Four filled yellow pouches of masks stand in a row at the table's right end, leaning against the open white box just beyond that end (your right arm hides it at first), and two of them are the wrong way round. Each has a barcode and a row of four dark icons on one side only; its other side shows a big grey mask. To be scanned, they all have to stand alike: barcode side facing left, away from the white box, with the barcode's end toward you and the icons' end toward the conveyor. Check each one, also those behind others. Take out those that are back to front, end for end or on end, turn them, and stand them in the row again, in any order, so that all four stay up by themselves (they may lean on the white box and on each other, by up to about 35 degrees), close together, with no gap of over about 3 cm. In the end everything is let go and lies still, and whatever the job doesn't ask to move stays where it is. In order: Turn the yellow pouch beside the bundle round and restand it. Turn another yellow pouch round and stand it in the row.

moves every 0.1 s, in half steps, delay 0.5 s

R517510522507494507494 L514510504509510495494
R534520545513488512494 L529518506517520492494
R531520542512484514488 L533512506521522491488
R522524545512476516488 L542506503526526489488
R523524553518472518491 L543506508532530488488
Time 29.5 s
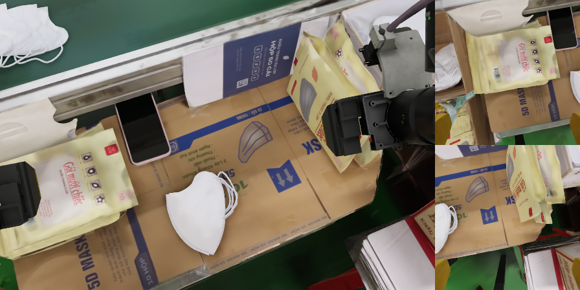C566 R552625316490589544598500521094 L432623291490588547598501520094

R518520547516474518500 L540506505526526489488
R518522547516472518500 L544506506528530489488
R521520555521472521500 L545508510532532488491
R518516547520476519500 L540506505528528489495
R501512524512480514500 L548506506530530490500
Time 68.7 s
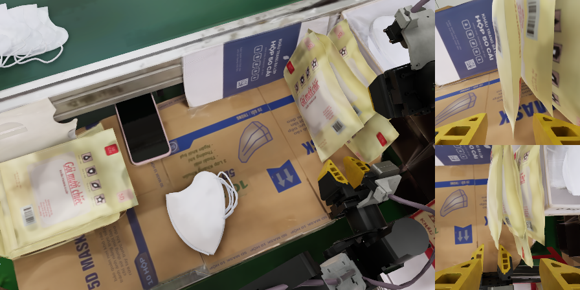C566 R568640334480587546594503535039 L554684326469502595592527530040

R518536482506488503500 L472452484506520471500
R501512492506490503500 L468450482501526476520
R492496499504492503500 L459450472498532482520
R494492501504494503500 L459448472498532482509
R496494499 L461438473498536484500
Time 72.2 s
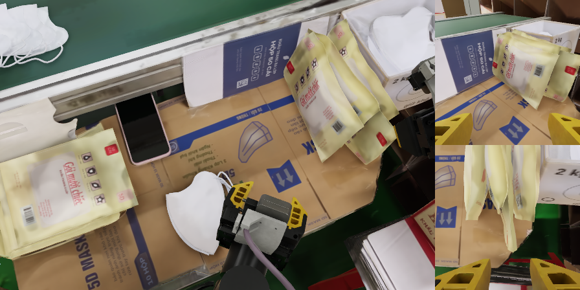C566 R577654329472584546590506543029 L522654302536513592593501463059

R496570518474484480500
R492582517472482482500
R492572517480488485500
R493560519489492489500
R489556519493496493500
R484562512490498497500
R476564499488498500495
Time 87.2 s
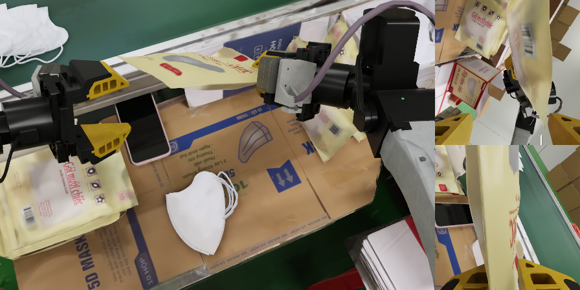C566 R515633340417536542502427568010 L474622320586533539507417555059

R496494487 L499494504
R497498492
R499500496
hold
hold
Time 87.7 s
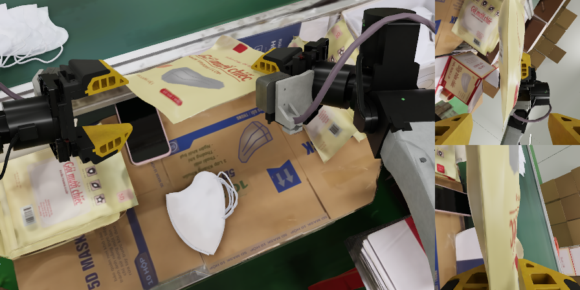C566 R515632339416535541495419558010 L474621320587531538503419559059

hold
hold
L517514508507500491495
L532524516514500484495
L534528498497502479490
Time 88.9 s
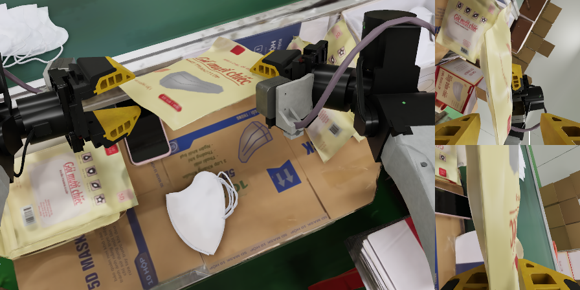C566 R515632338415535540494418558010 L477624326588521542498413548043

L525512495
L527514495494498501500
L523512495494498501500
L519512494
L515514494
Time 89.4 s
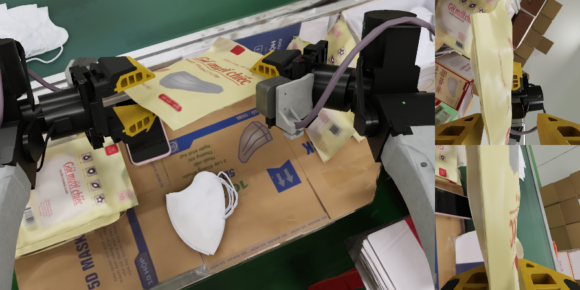C566 R515632338415535540494419558010 L482625327589520540496414551041

L513514494497496504495
L511514491497498504495
L511514491497498504492
L511512491497498504494
L511512491
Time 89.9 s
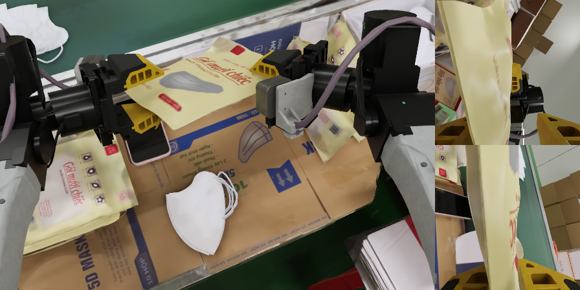C566 R514632338415535540494419558010 L485625328590520540495415552041

L509508491
L503502494
hold
L500500498500500500495
L500500498500500500495
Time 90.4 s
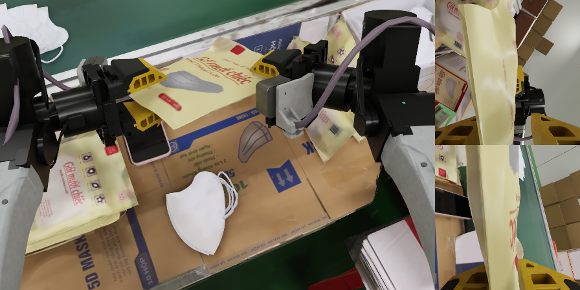C566 R514632338415534541495419558010 L486626328589521540496416553032

L502500498500500500490
L502498500500500500490
L500500500500500500490
L502500500500502498490
L502500500500502498492
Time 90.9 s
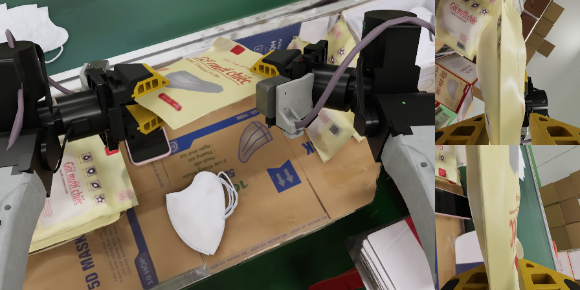C566 R514632338415534541495419558010 L486627327589522541496416554027

L502500500500502498494
L502500498500502500495
hold
hold
L500500498500502500505
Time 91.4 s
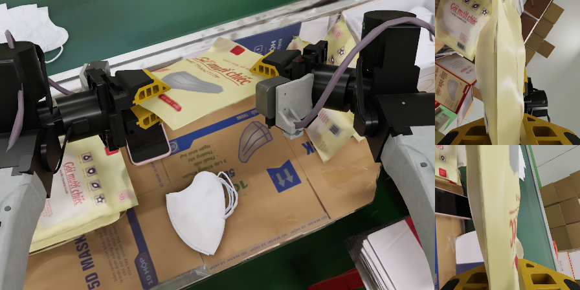C566 R514632338415535540494419558010 L486626327588522541496416553012

hold
hold
hold
hold
hold
hold
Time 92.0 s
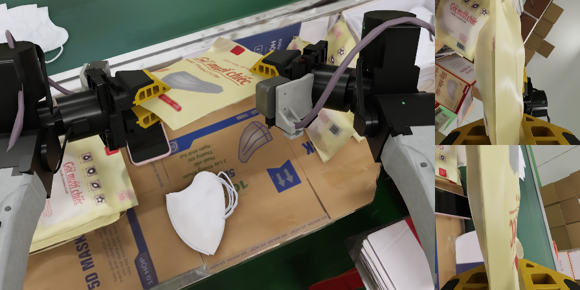C566 R514632338415535540494419558010 L486627327588522541496416554011

R500496502500500500524
R500496502500500500524
R500496502502500500513 L499496504
L499498506
L499498506
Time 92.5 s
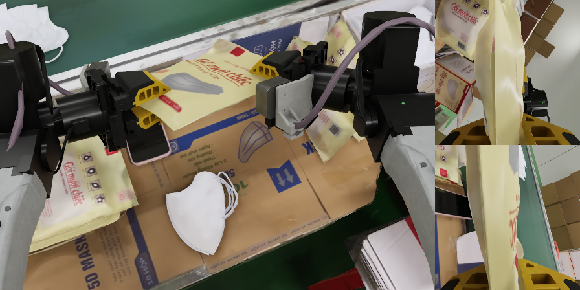C566 R514632338415535540494419558010 L486627327588522541496416554011

L499498506
R526488489 L497498506
R551478476 L497498506
R547474480 L497498504
R555460481512500500500 L497496504
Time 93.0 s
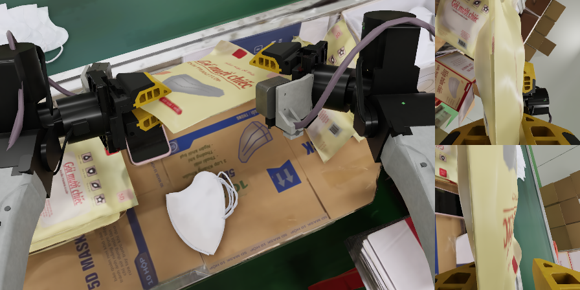C566 R514632338415535540494419558033 L486627326589522540497416554011

R562462474508498499500 L497496504
R551468482510498499500
R547470492513500494527 L498500502536506517500
R550476490503502490527 L498502502574514534500
R558482502496512481512 L500504500605522548500
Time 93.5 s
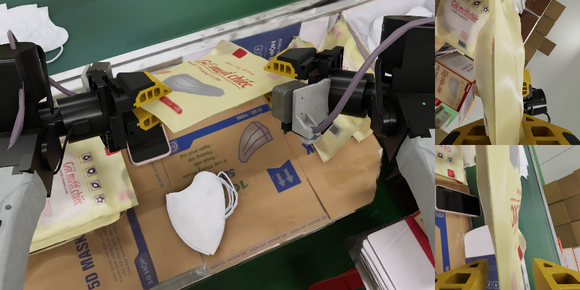C566 R521631334416536539495421562033 L486627326589522540497416553011

R556492515493518475500 L500508498620526556500
R555512525484524470500 L501510496627528561500
R561524528478530467500 L499510496631530564500
R565528531474534466500 L499510496633530564500
R567528529472536466500 L501510496633530564500
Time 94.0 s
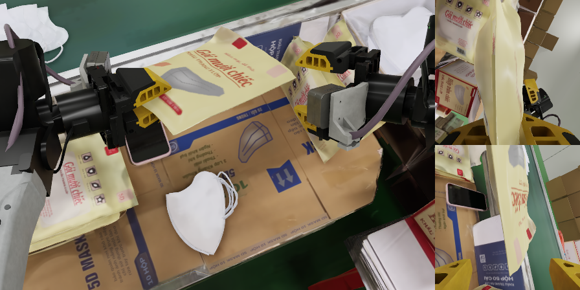C566 R531624329418540541494423564059 L486625327589521541509405530011

R569528529470540466500 L516524498602508554500
R569528527470540466500 L534542500573486542500
R567528527472542468500 L547564492537468529500
R567528525472542468500 L543570496517456520500
R566528523472544468500 L534570504510448517500
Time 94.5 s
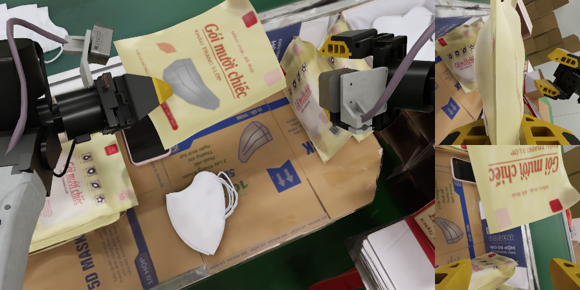C566 R538623331433558546490431572059 L486625328589521541540421453011

R562528522474542466500 L527572510508442515500
R560526522476544467500 L522572513508440517500
R562526520476544467500 L518570514510438517500
R549524514470572498500 L512568514512436520500
R535522511466600530500 L508570515511434522500
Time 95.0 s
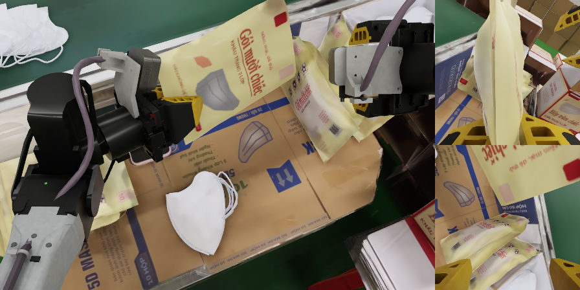C566 R549624335458576550496444583059 L498632327580518557559457432011

R521520507465622554500 L506582517507434523500
R513518506465634566500 L502592516505432527500
R509518505467640570500 L498590514504432529500
R507518505466642574500 L496586512506432531500
R507516505473604553500 L495580509508432533500
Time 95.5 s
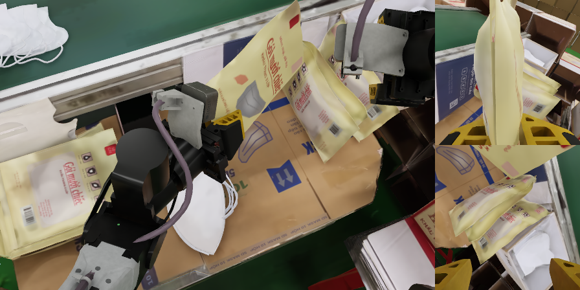C566 R557625337481585548521455587059 L511640328560515579579471446011

R507516505482564532500 L497568510510432534500
R507516507488534515500 L498548512512434532500
R507516505491518505500 L501538510512434530500
R507516505492510501500 L485524506509448523500
R507516505492506499500 L484524502507452521500
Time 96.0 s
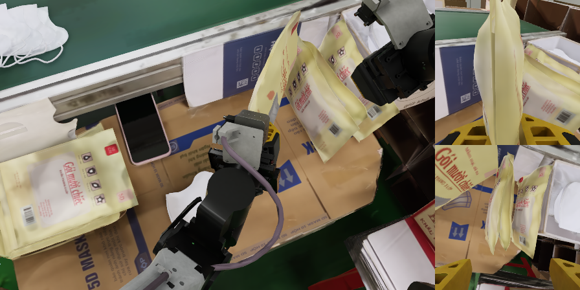C566 R558625338483586548589492546059 L522656329531516594595485472011

R505514505494504497500 L488520502506456519500
R503510504 L498526502505458521500
L493522495502468518500
L487518494502472516500
L486512496500474514500
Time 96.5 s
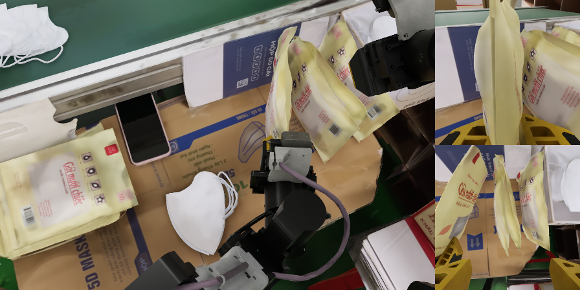C566 R558626338483586547594500533059 L528664331500512599600500500011

L492516497500476514500
L495520493498478514500
L495522493498478516500
L495520493498480516500
L495520493498480516500
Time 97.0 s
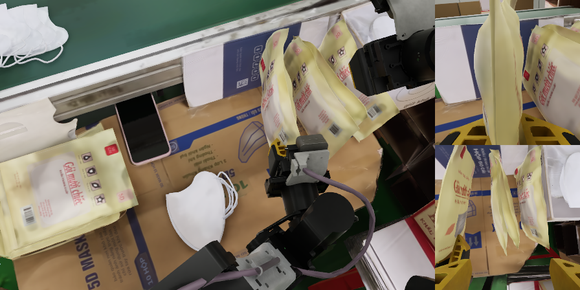C566 R559627338485587546595499532059 L531668332484507598599506516011

L491516493498482514500
L487512492496486512500
L485508494497490510500
L487506494497492508500
L489506494497494508500
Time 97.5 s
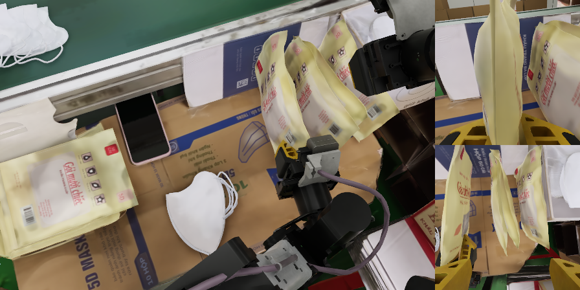C566 R559627338485587546595499532059 L533670332474505597596510525011

L489506494497494508500
L491506495497494508500
L492504497499496506500
L496504497
L498504498
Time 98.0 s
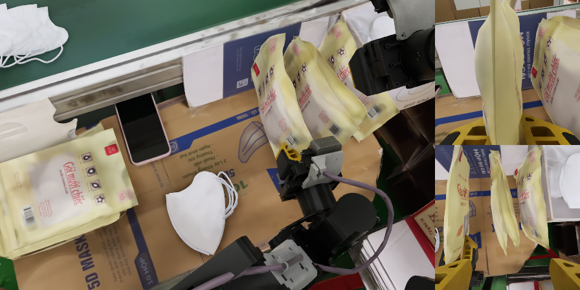C566 R559627338485587546595499532059 L533671331472505596595511528011

L500506500
L500506500
hold
hold
hold
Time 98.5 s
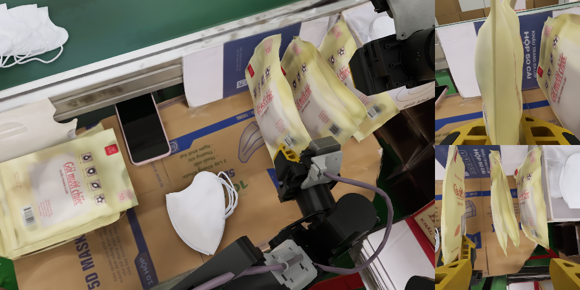C566 R559627338485587547595499532059 L532671331469505595594515530011

hold
L519514509503500496500
L538526519505500495500
L555534525507500491500
L559530526509498491500
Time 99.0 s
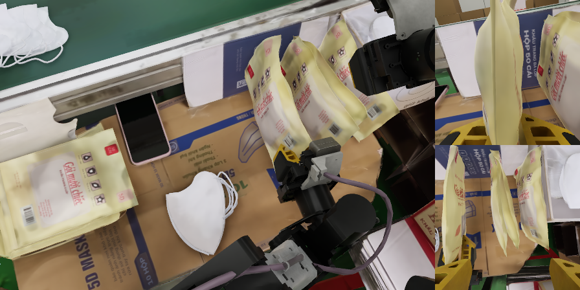C566 R559627338485587546595499532059 L532672331469504595594515530011

L551514523507498493500
L544506520
L536496517
L534496517500498500500
L532500514500500502500
L532498514500500502500
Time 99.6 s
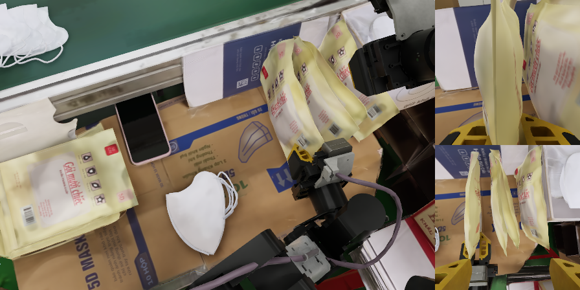C566 R559627338485587546595499532059 L541680335469502595595509531011

L525500509
L523502507497502508500
L521504507496502512500
L523506507496502514500
L518506504496502512500
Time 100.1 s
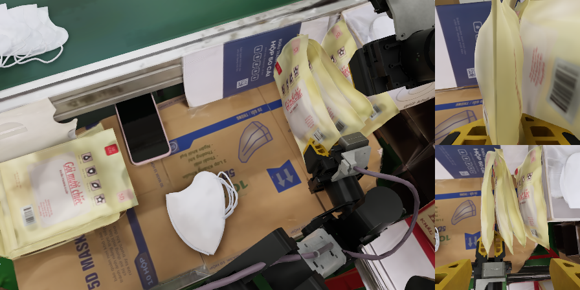C566 R559627338485587546595499532059 L548680339468501595594510532011

L518508504494502515500
L520510505491502521500
L521512507491502525500
L516512504491502519500
L512510502494502513500
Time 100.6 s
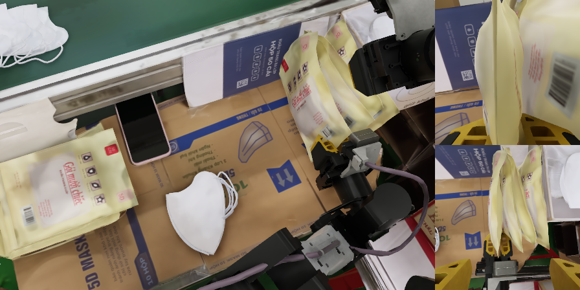C566 R559627338485587546595499532059 L551680340467501594593515532011

L508508501497504508500
L508508501497504506500
L508508501
L506506501
L506506501
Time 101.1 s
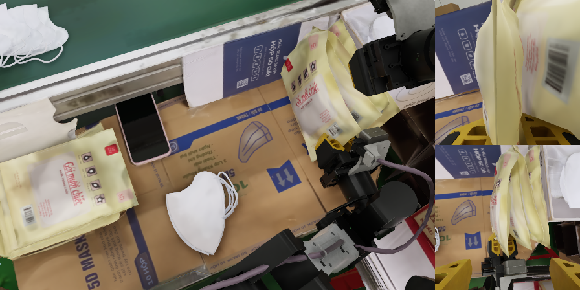C566 R559627338485587546595499532059 L553681341467501594591526532011

L506506501
L506506501
L506506501
L504504501
L504504501
L504504501
L504504501
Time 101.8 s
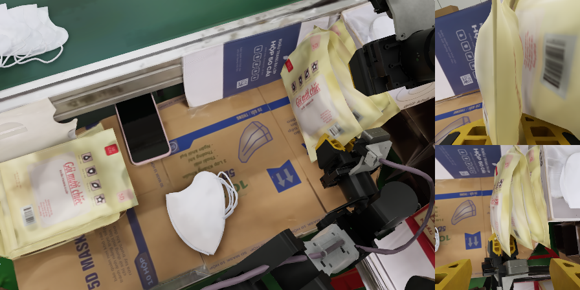C566 R559627338485587546595499532059 L553681341467501594591528532011

L502504500
L502504500
L502504500
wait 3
L500506500
L500510500
L500510500500500500518
L500510500500500500518
L498506500500498500510
L492484501503494496500
L490468503505494493500
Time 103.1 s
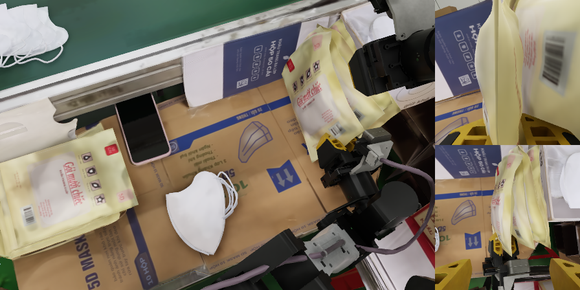C566 R559627338485587546595499532059 L553681341468501595591529531011

L490466503505492493500
L491468489505496495500
L495468475505500495500
L501470460503504496500
L506472450502506498500
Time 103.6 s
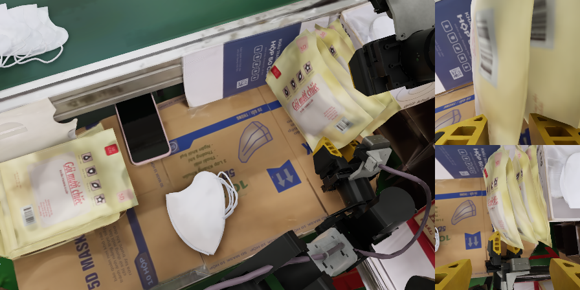C566 R559627338485587546595499532059 L555687340471503596591531527028

L509466445503506496500
L506468442503506496500
L483458445504506488512
L465446447505508480512
L443436456504510468506
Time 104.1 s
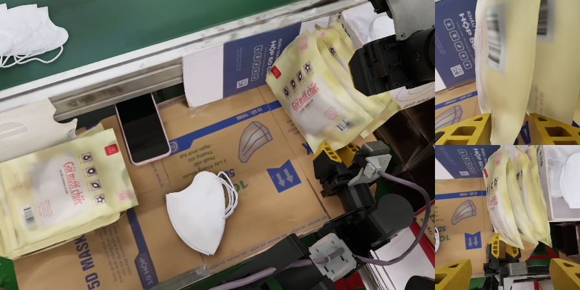C566 R559627338485587546595499532059 L556687336474502596592530525028

L432434463505514460500
L447446475505512462500
R500500500500500500534 L449450475502516468540
R500500500500500500534 L443452470499522474540
R500500500500500500516 L447450473501520476532
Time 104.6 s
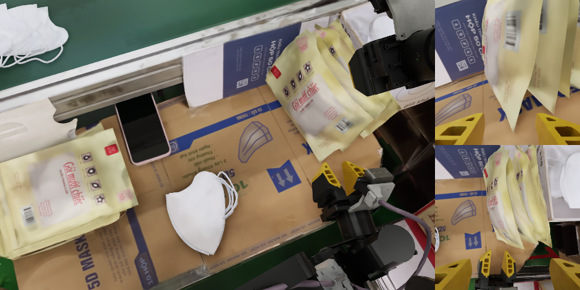C566 R559627338485587546595499532059 L552684324480504598595526518040

L449438473501524480515
L445438473498530488507
L443440472497528492500
L447436473497532494500
L448442469497532496500
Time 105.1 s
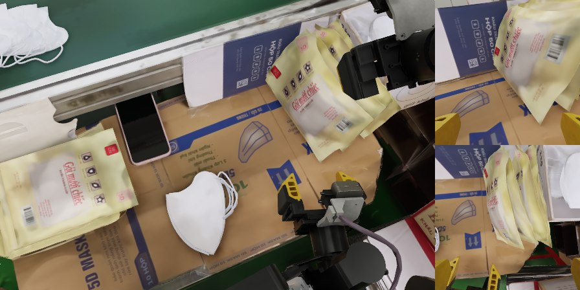C566 R559627338485587546595499532093 L542676316493506600599508506087

L450450469496532499500
L464464479498524500500
L470474482498520500500
L470484482496518503500
L466482481497516504500
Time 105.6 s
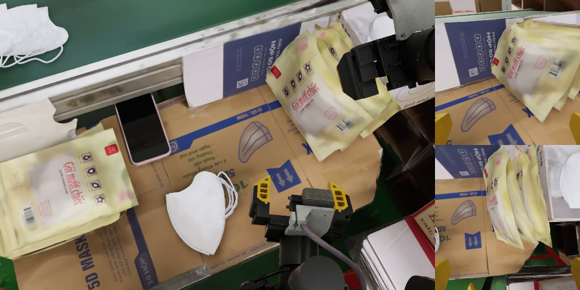C566 R559627338485587546595499532093 L532665310513509599599503486093

L468476486500514500500
L471484488500510502500
L473490490499508504500
L473492490499508504500
L471492492499506504500
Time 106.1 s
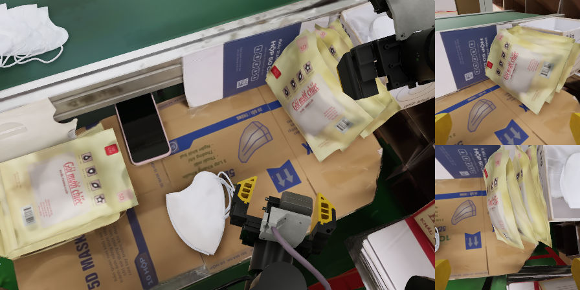C566 R559627338485587546595499532093 L528658305528512595596501472093

L471492490499506504500
L475494493
L478500495
L480504499
L478508501
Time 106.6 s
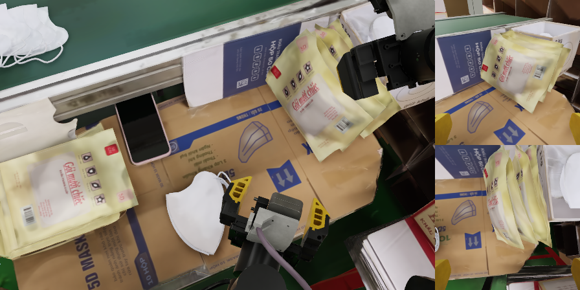C566 R559627338485587546595499532093 L525655303535513593594499465093

L478508501
L478508501
L484504500
L490500501
L494500501
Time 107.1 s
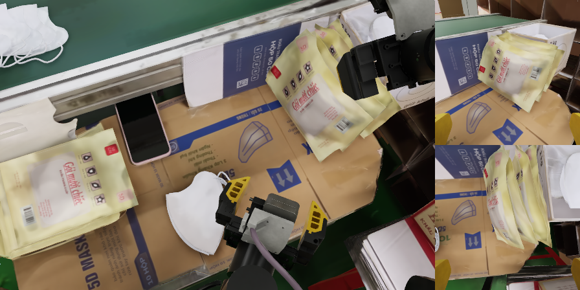C566 R559627338485587546595499532093 L525653302538513592593499462093

L496502501
hold
hold
hold
hold
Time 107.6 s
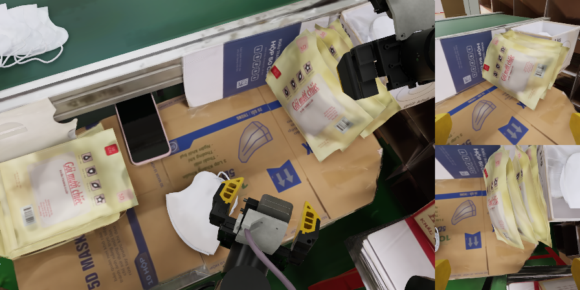C566 R559627338485587546595499532093 L522654302536513592593501463093

hold
hold
hold
hold
hold
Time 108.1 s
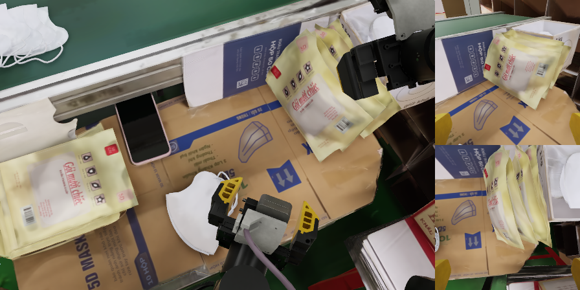C566 R559627338485587546595499532093 L522654302536513592593501464093

hold
hold
hold
hold
hold
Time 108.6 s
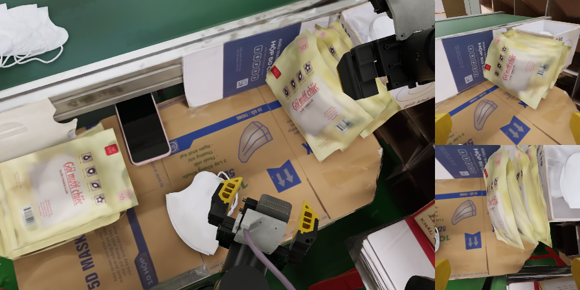C566 R559627338485587546595499532093 L522654302536513592593501464093

done
